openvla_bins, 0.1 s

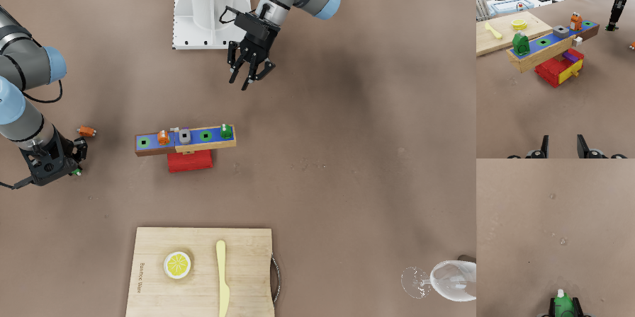R -419 25 808, -2 42 91, -85 47 -24, 24. L 2 -207 869, -42 80 44, -82 -54 20, 38. Camera 803, 4 -39 -92

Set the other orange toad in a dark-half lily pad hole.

128 128 129 128 128 128 0 128 128 128 128 128 128 109
